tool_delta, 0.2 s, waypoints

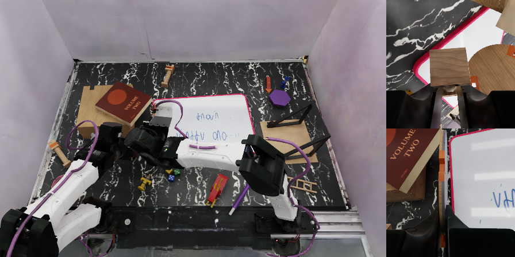R -132 775 458, -13 38 92, 97 24 4, 5. L -193 833 425, 12 77 62, 14 -64 76, 19. Camera 930, 1 86 51, 100 -1 0

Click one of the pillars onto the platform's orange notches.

R500500500500501499495 L499507501499499500481
